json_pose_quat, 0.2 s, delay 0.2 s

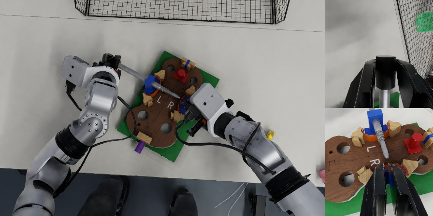R 331 -48 97, 39 71 -58, 87 -50 -3, 5. L 395 150 80, 68 21 -70, 73 -20 65, 22. Camera 144 -33 823, 22 5 -97, 21 -98 0
{"right": {"position": [0.331, -0.048, 0.097], "rotation": [0.241, -0.773, -0.439, -0.389], "gripper": 0.005}, "left": {"position": [0.395, 0.150, 0.080], "rotation": [0.160, 0.692, 0.612, 0.349], "gripper": 0.022}}

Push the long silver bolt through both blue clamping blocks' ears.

{"right": {"position": [0.336, -0.049, 0.099], "rotation": [0.239, -0.762, -0.439, -0.412]}, "left": {"position": [0.394, 0.153, 0.079], "rotation": [0.201, 0.665, 0.609, 0.382], "gripper": 0.010}}
